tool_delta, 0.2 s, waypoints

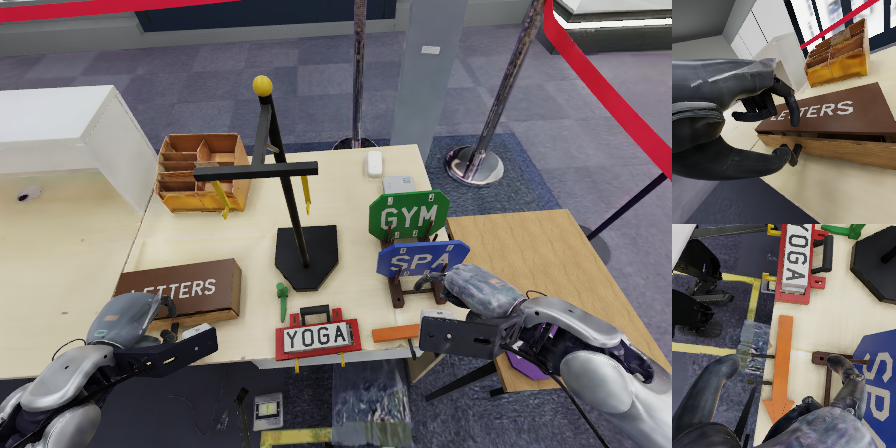R 135 484 164, -45 89 0, -20 -10 97, 76, tips 72 60 133, 64 161 132, 38 110 68, 21 117 74, -1 120 70. L -324 554 170, 3 98 20, 15 20 -97, 32, tips 54 -101 134, 42 -144 136, 17 -115 74, -1 -124 83, -22 -128 77. Camera 638, -3 82 58, 100 3 0

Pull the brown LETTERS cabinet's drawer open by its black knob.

R496502492501497502502t500501500i500500500 L485506501501498502504t500500500i500501500
